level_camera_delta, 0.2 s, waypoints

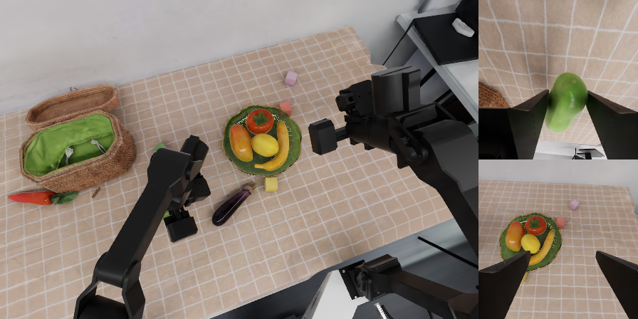R 214 501 296, -22 76 61, 94 -1 35, 86. L -182 666 134, -34 93 -11, 39 4 -92, 41. Camera 756, 0 93 38, 100 0 0

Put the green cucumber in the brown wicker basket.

R500500500500500500501 L473467520513496498459
